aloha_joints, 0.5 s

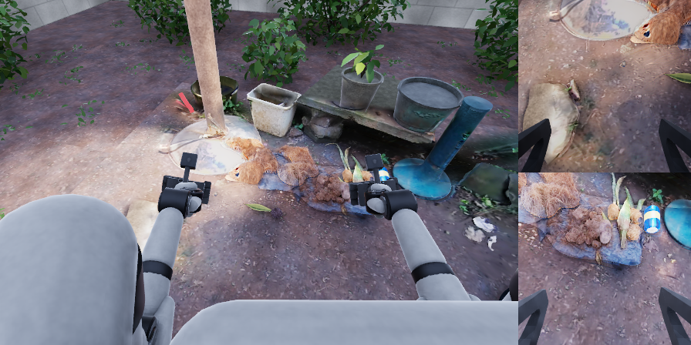R joints 6 15 1 -98 1 40 0, 590 -284 387, 75 -13 -65, 1 -98 20, 89. L joints 6 15 0 -98 1 40 0, 592 281 390, 75 12 -65, -1 -98 -20, 89. Torso joints 280. Base. Camera 66 60 1005, 69 0 -72, 0 -100 0
[0.106, 0.259, 0.006, -1.718, 0.013, 0.691, 0.001, 0.99, 0.105, 0.257, 0.009, -1.707, 0.015, 0.691, 0.004, 0.99, 0.280, 0.000, 0.000, 0.000]

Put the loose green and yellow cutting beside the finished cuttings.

[0.106, 0.259, 0.006, -1.718, 0.013, 0.691, 0.001, 0.99, 0.105, 0.258, 0.009, -1.707, 0.015, 0.692, 0.004, 0.99, 0.280, 0.024, 0.002, 0.021]
